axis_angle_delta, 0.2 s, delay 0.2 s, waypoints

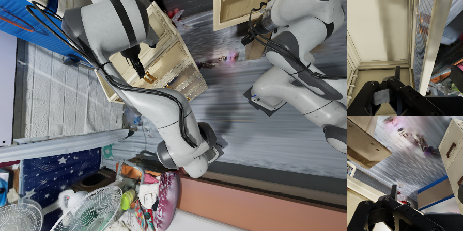R 241 -357 683, 46 -1 -89, -1 100 -1, 88. L 428 130 914, 6 47 -88, -98 18 3, 72. Camera 5 21 1372, 30 25 -92, -63 -67 -39

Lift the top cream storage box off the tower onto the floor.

left position: 0.2 -0.3 -0.5; rotation: -0.37 -0.93 0.08 1.3; gripper: 7.2
